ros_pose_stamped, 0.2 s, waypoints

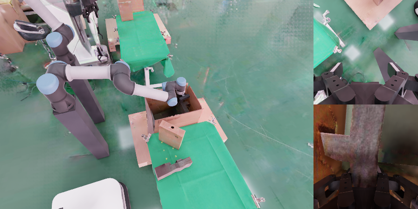R 903 -281 20, 8 0 -100, -99 -15 -8, 35. L 332 241 624, 3 -1 -100, -69 -73 -1, 85. Camera 430 -1066 1187, 18 57 -80, 96 -30 0
right_pose: {position: {x: 0.9028, y: -0.2812, z: 0.0197}, orientation: {x: -0.758, y: 0.651, z: -0.030, w: 0.029}}
right_gripper: {position: 0.0349}
left_pose: {position: {x: 0.3317, y: 0.2410, z: 0.6238}, orientation: {x: -0.929, y: 0.371, z: -0.018, w: 0.001}}
left_gripper: {position: 0.0849}

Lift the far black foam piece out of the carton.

right_pose: {position: {x: 0.9031, y: -0.2814, z: 0.0267}, orientation: {x: -0.758, y: 0.651, z: -0.030, w: 0.029}}
right_gripper: {position: 0.0002}
